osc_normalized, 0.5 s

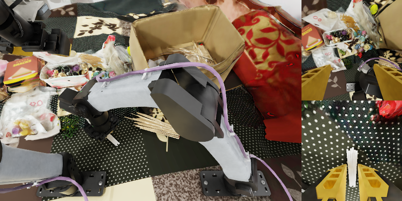R 166 174 17, 9 9 -99, 76 -65 1, 20. L 276 289 295, 45 -2 -89, -3 -100 0, 93. Camera -86 4 548, 61 0 -80, 0 -100 -1

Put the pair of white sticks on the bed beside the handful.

[0.007, -0.037, 0.207, 0.025, 0.030, 0.039, 0.26, 0.000, 0.000, 0.000, 0.000, 0.000, 0.000, -1.00]
